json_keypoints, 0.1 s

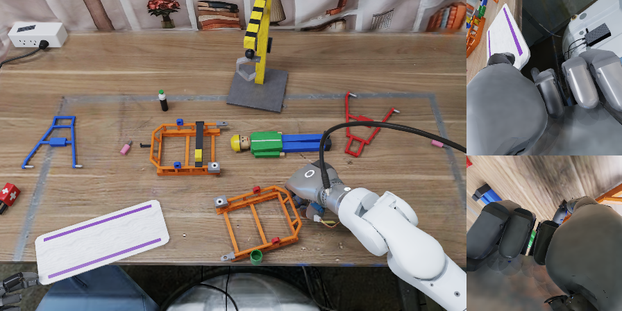R 405 -120 47, 2 -9 -100, -96 -28 1, 4, tips -29 -162 221, -27 -172 222, -10 -145 132, 11 -149 125, 27 -153 115. L 261 453 3, 33 -95 0, 0 0 -100, 35, tips -30 144 236, -30 188 236, -4 146 139, 19 148 135, 33 153 123. Camera 38 34 879, 52 -1 -86, -2 -100 0
{"right": {"points": [402.9, -110.0, 166.8, 416.6, -117.0, 47.2, 393.6, -123.6, 47.4], "thumb": [-29.3, -161.8, 221.5], "index": [-26.5, -171.8, 222.3], "middle": [-9.8, -145.2, 131.7], "ring": [10.7, -148.8, 125.1], "little": [26.9, -153.3, 115.1]}, "left": {"points": [221.5, 566.1, 2.8, 260.7, 452.6, -24.3, 260.6, 452.7, 30.4], "thumb": [-29.5, 143.6, 235.6], "index": [-29.6, 187.6, 235.9], "middle": [-3.8, 145.7, 139.1], "ring": [18.5, 147.7, 135.1], "little": [32.7, 152.7, 122.8]}}

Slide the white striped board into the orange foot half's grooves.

{"right": {"points": [393.0, -70.2, 169.9, 404.7, -76.1, 50.2, 385.4, -81.3, 50.2]}, "left": {"points": [221.8, 568.0, 3.2, 260.8, 454.6, -24.4, 260.7, 454.3, 30.0]}}
